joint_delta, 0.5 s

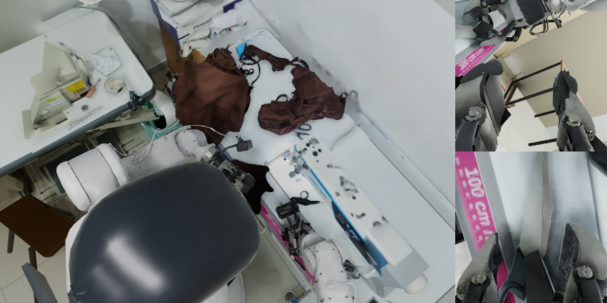R joints -13 -45 -15 -93 -30 -19 30, 388 -81 14, 10 52 -85, 98 -21 -1, 51. L joints 94 -72 -87 -95 -4 -38 -66, 324 87 139, 26 -97 -5, -48 -17 86, 41. Camera 128 -78 1167, 20 28 -94, 82 -58 0

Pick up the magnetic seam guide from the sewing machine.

R525525511458525498533505 L500500500500500500500499
